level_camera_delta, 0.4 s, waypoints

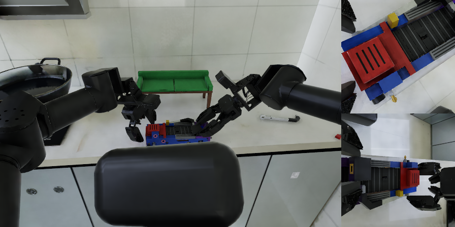R 108 488 631, -74 67 -4, -6 0 100, 43. L -88 546 672, 32 94 11, -42 25 -87, 79. Camera 562, 0 55 83, 100 0 0

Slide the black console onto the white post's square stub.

R503501506500498499457 L500500500500500500501
